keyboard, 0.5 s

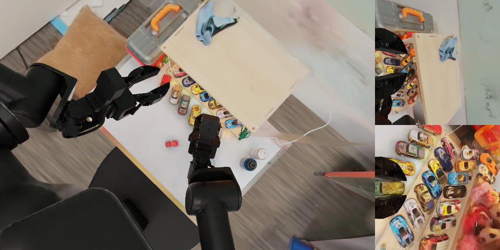R 57 1069 115, 14 76 63, 97 0 -22, 28. L -77 829 190, 69 55 47, 57 -2 -82, 36. Camera 1097, -1 100 9, 100 1 0

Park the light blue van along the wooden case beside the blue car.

R> z15
